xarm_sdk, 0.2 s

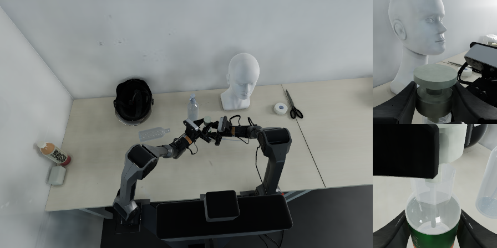R 362 -94 110, 32 88 -34, 94 -34 -2, 45. L 364 -90 189, 64 -77 1, -77 -64 0, 34. Camera -161 33 1050, 52 -2 -85, -7 -100 -2
right.set_servo_cartesian([361.7, -94.0, 109.7, -177.5, -69.8, 67.5])
right.set_gripper_position(386)
left.set_servo_cartesian([364.4, -90.0, 188.5, 14.6, -89.2, 114.9])
left.set_gripper_position(292)

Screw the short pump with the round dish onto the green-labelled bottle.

right.set_servo_cartesian([361.8, -94.0, 109.8, -177.5, -69.8, 67.5])
right.set_gripper_position(337)
left.set_servo_cartesian([364.1, -90.7, 180.2, 17.1, -89.3, 112.3])
left.set_gripper_position(246)
